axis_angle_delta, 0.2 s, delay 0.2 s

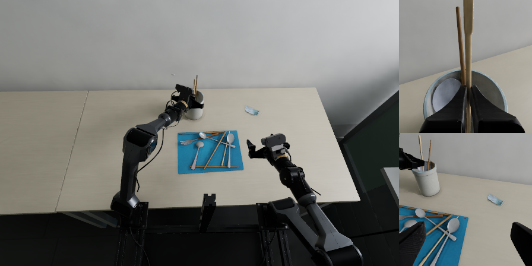R 252 -233 245, 87 23 -44, 26 -97 1, 100. L 552 49 156, 82 -38 -42, -39 -92 7, 4. Camera -188 39 1046, 51 -2 -86, 0 -100 2

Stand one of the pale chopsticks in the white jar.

right position: 0.0 0.0 0.0; rotation: 0.70 -0.49 -0.52 0.1; gripper: 10.0
left position: 0.1 0.0 -0.6; rotation: -0.21 -0.98 -0.05 0.6; gripper: 0.0
